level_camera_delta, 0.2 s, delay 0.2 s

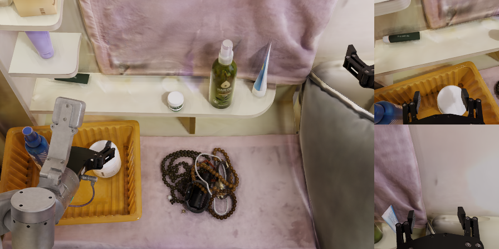R 291 566 445, -11 26 96, 99 0 11, 71. L -189 790 401, 10 60 80, 98 5 -17, 70. Camera 894, 0 87 49, 100 0 0

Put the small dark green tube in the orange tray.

L486475534515469500460
